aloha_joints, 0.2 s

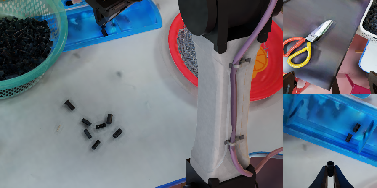R joints -25 117 87 -58 -5 -22, 361 -384 67, 8 6 -99, -5 -100 -7, 7. L joints 13 73 91 -80 6 10, 270 271 312, 47 0 -88, 1 -100 1, 90. Camera -16 97 765, 27 -49 -83, -74 -66 15
[0.219, 1.279, 1.582, -1.389, 0.105, 0.178, 1.00, -0.437, 2.037, 1.518, -1.006, -0.088, -0.389, 0.08]

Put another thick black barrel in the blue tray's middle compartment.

[0.219, 1.279, 1.582, -1.389, 0.105, 0.178, 1.00, -0.467, 2.206, 1.686, -0.989, -0.145, -0.155, 0.02]
